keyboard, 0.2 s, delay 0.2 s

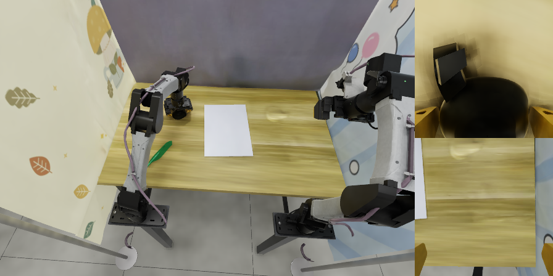R 409 524 443, 1 89 46, 100 2 -6, 94. L -137 817 705, -5 99 15, 96 1 28, 73. Camera 831, 1 83 56, 100 -1 0

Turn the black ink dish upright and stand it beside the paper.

R> a24 r1 w19 i9 q5 j4 L> d18 r30 s4 i6 q3 l8 x5
